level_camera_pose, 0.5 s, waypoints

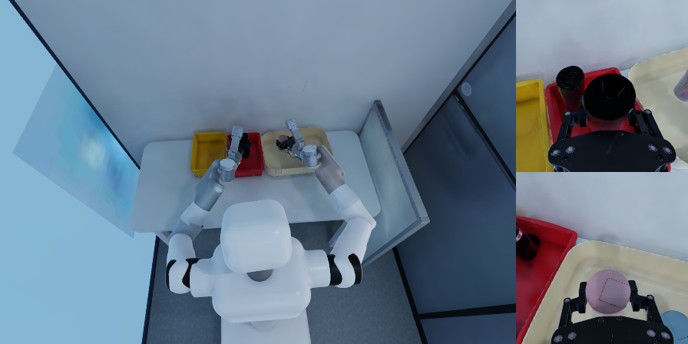R 109 1069 815, -38 53 76, 89 0 45, 49. L -84 1018 772, 21 41 89, 97 -1 -22, 43. Camera 1220, -1 86 51, 100 2 0
R527767454462553576589500545049 L479754443521541589597499478043

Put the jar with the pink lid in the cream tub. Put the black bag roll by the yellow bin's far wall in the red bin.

R527779453462554575589500545039 L479767442520542588598499478021
